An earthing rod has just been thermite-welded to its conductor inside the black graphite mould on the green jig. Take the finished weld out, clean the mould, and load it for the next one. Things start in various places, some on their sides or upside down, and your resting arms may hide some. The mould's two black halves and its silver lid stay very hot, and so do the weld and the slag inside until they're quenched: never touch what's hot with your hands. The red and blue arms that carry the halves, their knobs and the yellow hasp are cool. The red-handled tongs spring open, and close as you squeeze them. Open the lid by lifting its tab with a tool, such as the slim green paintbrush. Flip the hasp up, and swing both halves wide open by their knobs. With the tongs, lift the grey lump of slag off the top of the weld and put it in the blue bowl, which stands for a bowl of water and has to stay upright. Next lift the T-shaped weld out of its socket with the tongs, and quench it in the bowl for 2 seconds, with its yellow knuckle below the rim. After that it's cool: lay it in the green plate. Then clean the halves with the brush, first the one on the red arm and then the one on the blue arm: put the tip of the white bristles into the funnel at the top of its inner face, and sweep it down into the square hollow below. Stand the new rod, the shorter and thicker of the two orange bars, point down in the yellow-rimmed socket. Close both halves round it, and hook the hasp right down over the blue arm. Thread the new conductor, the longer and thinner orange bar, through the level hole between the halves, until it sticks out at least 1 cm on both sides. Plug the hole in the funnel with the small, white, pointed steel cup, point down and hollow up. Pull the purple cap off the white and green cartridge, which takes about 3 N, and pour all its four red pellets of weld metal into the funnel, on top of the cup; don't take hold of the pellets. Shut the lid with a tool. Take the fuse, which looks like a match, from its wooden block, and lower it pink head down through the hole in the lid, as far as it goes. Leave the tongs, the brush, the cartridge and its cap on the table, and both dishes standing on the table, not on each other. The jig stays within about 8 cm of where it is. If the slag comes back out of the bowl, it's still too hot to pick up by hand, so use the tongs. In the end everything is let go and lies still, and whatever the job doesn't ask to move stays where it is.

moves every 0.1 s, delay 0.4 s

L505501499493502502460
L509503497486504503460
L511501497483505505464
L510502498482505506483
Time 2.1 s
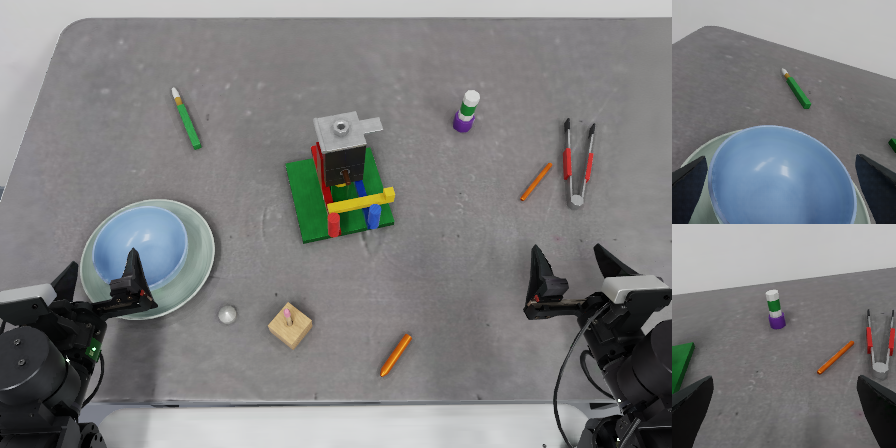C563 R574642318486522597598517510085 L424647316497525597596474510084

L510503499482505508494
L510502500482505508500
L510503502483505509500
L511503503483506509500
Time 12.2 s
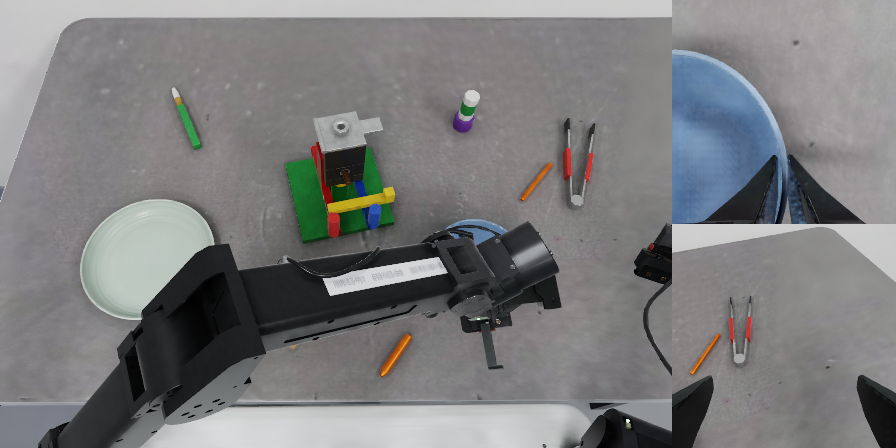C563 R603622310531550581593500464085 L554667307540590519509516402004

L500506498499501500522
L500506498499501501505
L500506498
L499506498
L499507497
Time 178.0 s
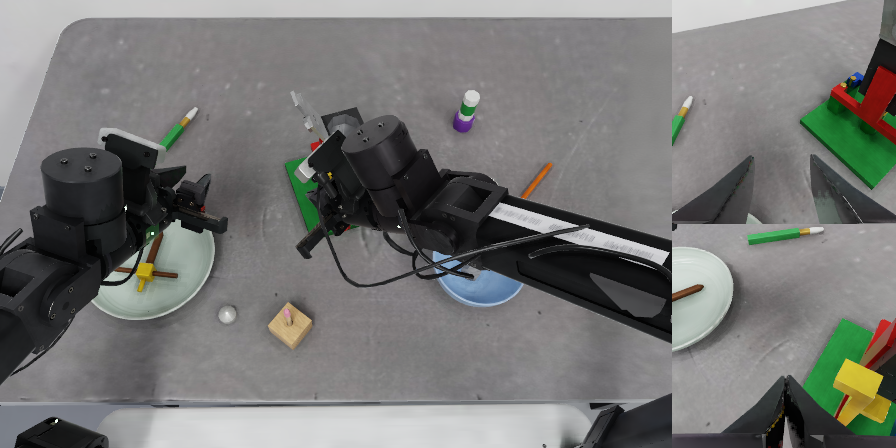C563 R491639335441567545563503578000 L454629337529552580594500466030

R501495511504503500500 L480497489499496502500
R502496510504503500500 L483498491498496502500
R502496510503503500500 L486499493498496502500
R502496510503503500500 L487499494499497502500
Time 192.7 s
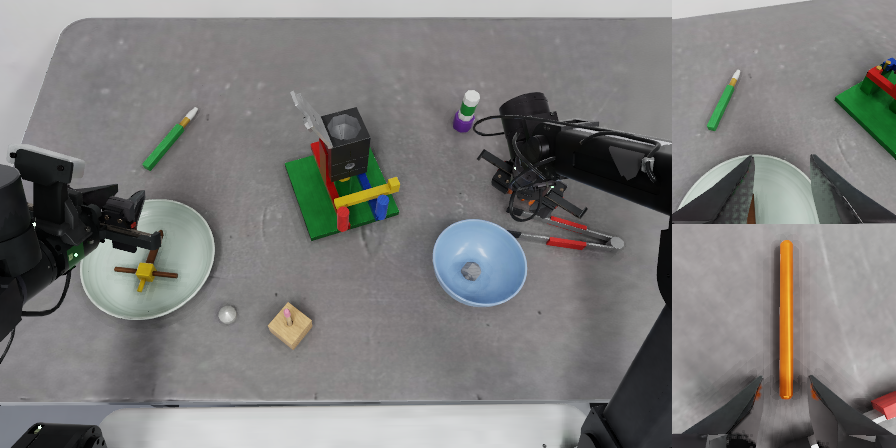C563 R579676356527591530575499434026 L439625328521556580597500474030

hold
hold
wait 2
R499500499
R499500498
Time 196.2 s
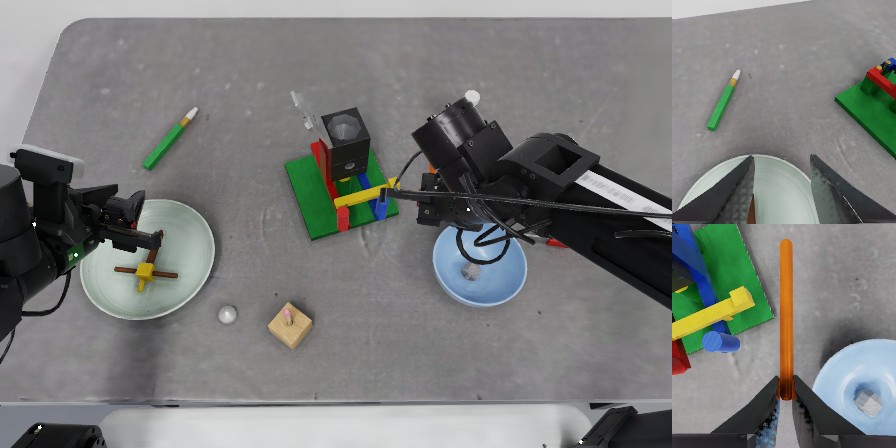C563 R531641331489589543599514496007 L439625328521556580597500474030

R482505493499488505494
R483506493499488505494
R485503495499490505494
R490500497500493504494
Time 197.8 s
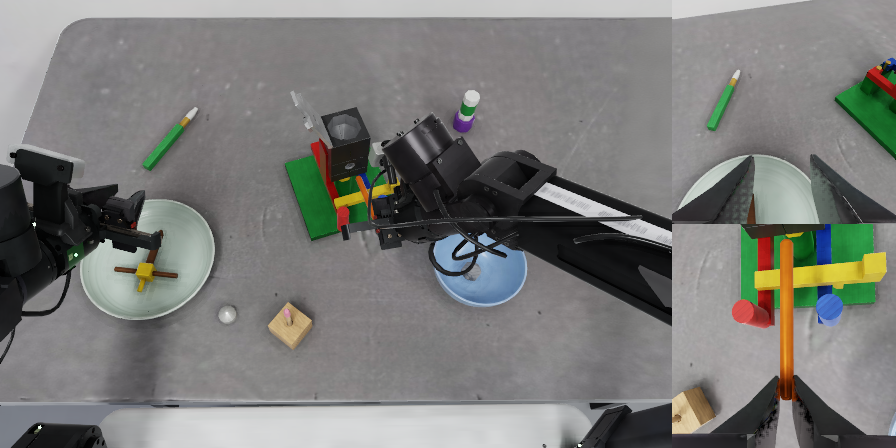C563 R515647327466589531592525530007 L439625328521556580597500474030

R497496500
R497496499
R497496499
R498497499
R498497499
R497497499
R497497499
R496497501
R496497503500500502494
R496498505
R495497506
R495497506501499503494
R495497506501499503494
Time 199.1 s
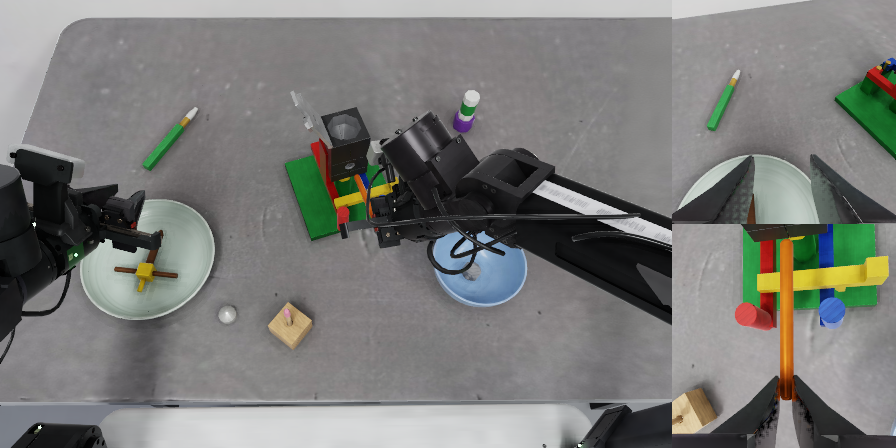C563 R514646327465589531592525530007 L439625328521556580597500474030

R496498504
R497498502
R497497501
R497497501
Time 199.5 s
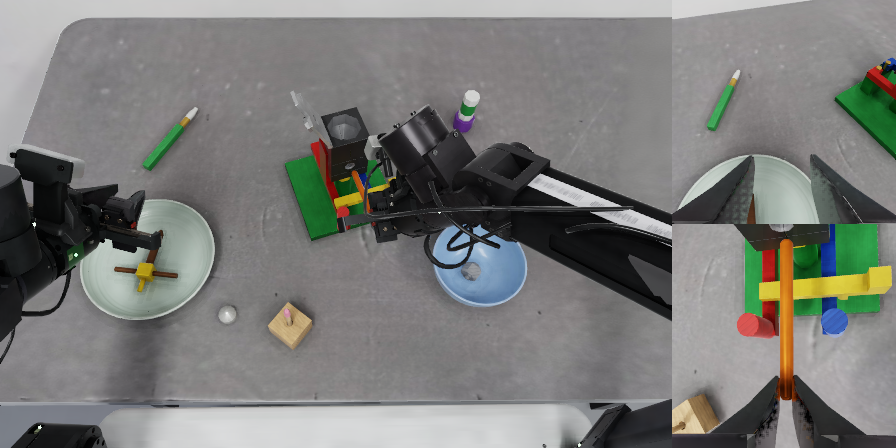C563 R513646329464588531592527530007 L439625328521556580597500474030

R497497501
R498497501
R498497501
R498497501
R498497501
R498497501
R499498501
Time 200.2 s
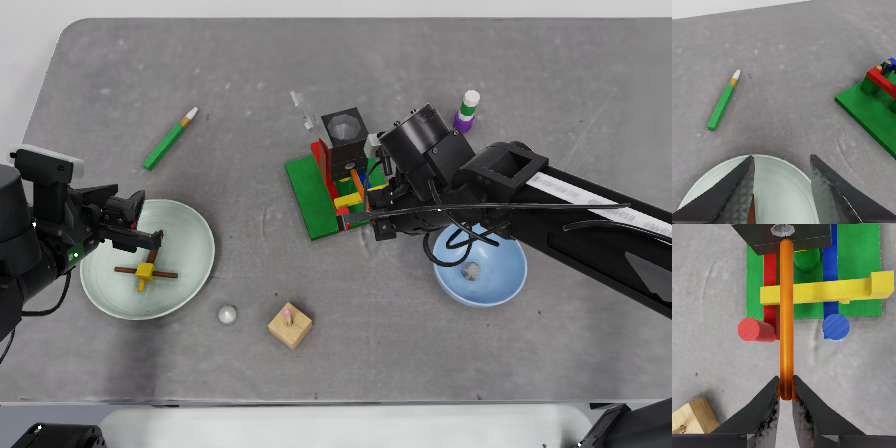C563 R513647330464588531591527530007 L439625328521556580597500474030

R499498501
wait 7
R499500501
R499500503
R499501504
R499501504
R499501504
R499501504
R500501505
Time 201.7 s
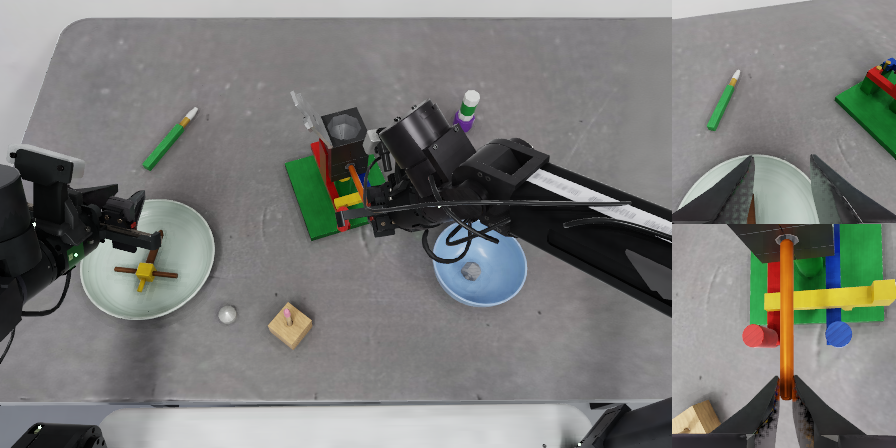C563 R512646331462587531591528531007 L439625328521556580597500474030

R500501505
R500501504
R499501504
R500501503
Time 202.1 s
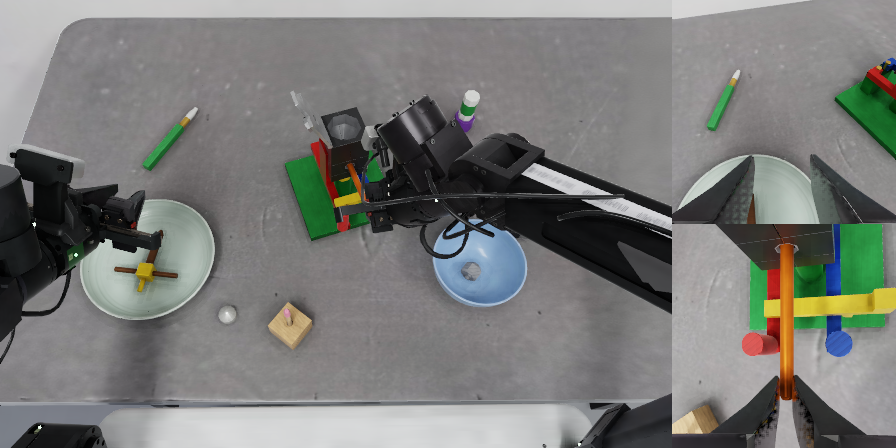C563 R512646332462587531591528531007 L439625328521556580597500474030

R501501502
hold
hold
R500501504
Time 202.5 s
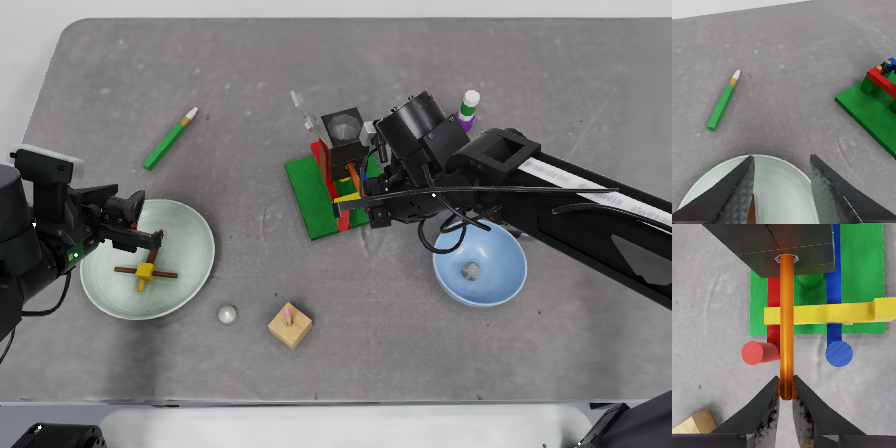C563 R511646334462587531591528531007 L439625328521556580597500474030

R499501508
R498501509
R498501509
R498501509
R498501509
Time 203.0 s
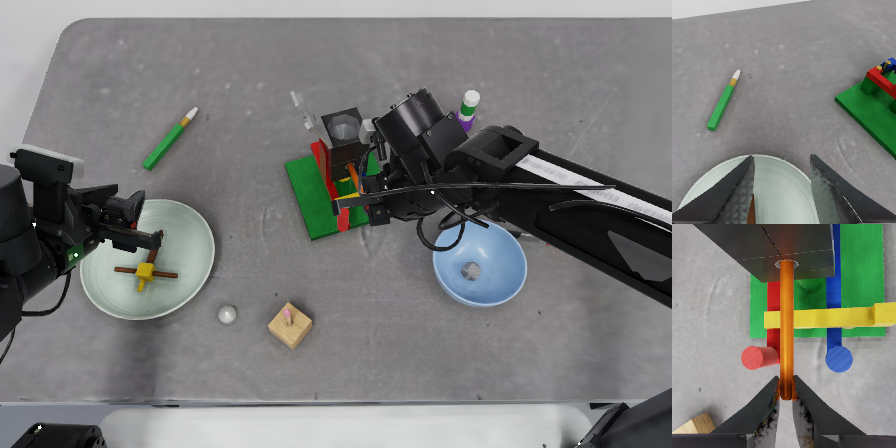C563 R511646335462587531591528531007 L439625328521556580597500474030

R499501508
R499501508
R498501509
R498501509
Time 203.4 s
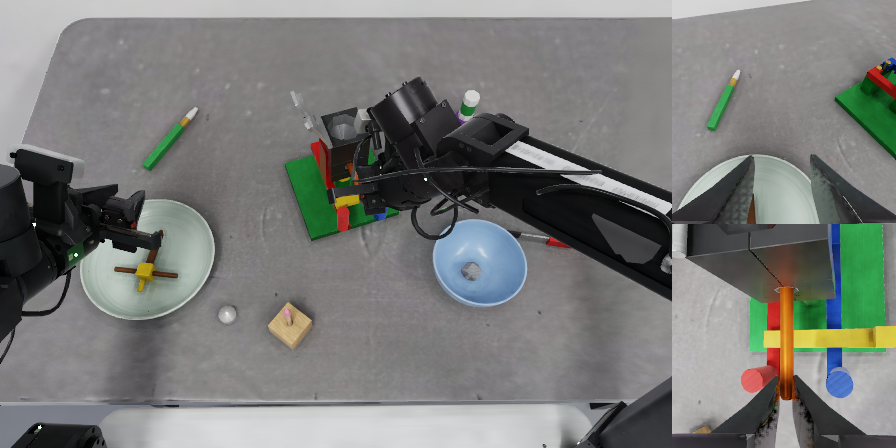C563 R510646338462587531591528531007 L439625328521556580597500474030

R499501509
R499501508
R498501508
R498501507
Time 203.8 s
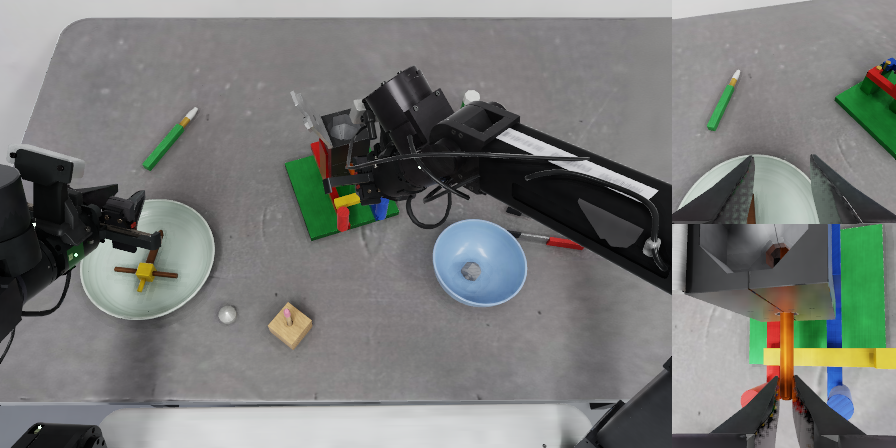C563 R509646342462587531591528531007 L439625328521556580597500474030

R499501506
R500501506
R499501507
R499501506
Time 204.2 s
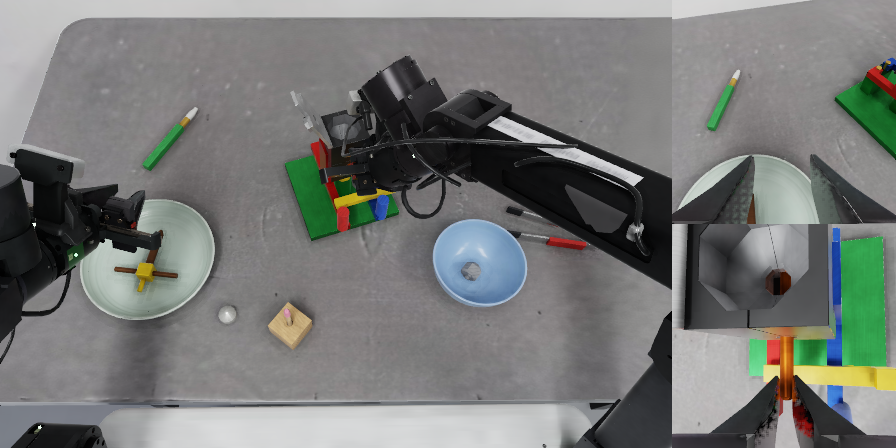C563 R507646345462587531591528531007 L439625328521556580597500474030

R500501503
hold
hold
hold
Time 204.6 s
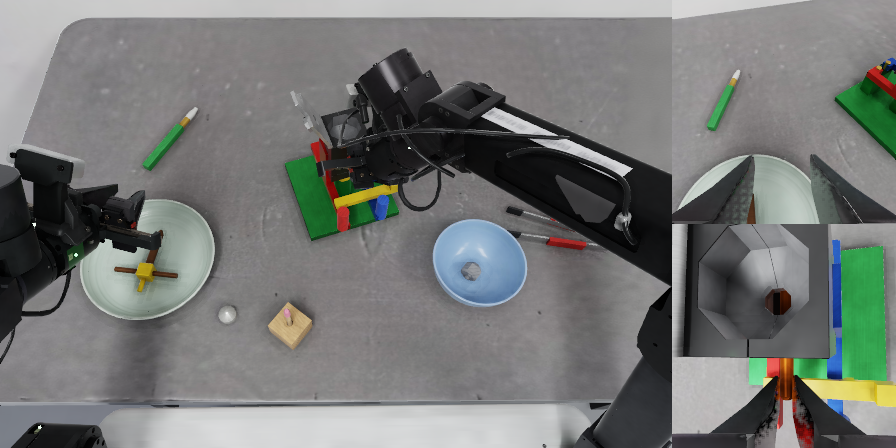C563 R507646348462587531591528531007 L439625328521556580597500474030

R501501500499500499522 L506513495496504502516
R501501500499500499522 L513527491493508504516
R501501499499500500516 L514531489492509504509
R505495492 L513531487492509505500
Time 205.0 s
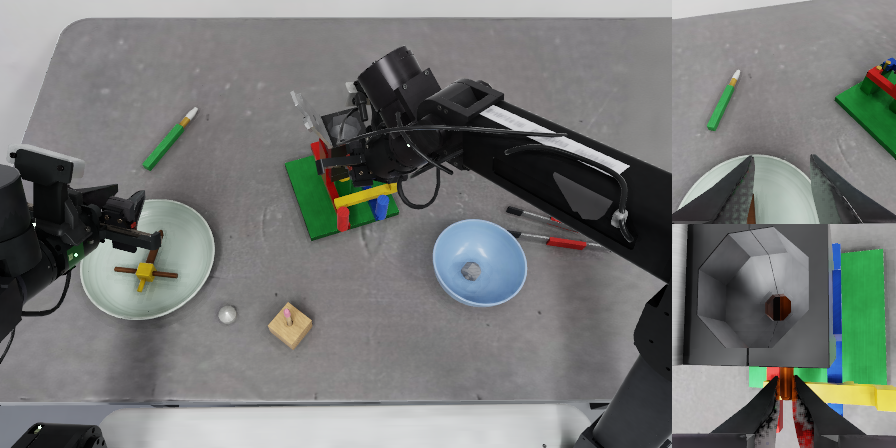C563 R506646348462587531591528531007 L439625328521556580597500474030

R508489486 L514531485492510505500
R508486485 L513530486492509505500
R503487485503501503500 L512529484492510505500
R499489484506502506500 L512530482492510505500
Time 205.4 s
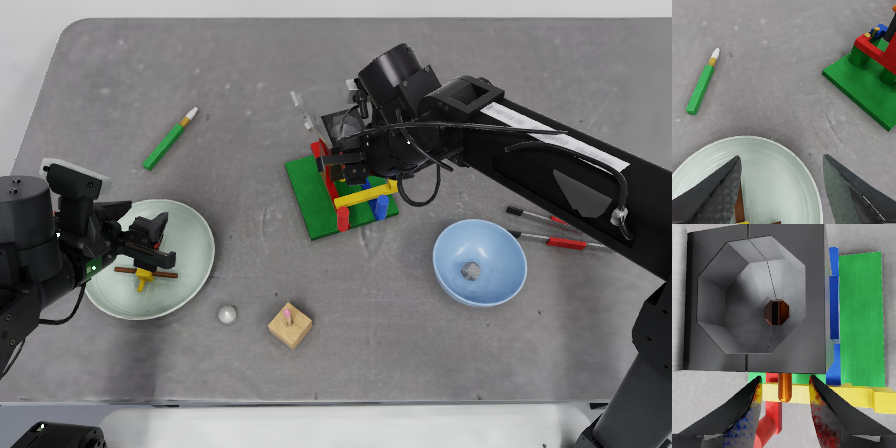C563 R507645348462587531591528531028 L443633325525563573594501466045

R496488488508502507500 L510528483492509505500
R492490493509503509500 L509528481492510505500
R490493495511504511500 L509529479492511505500
R490494496510504510500 L508526480493510504500
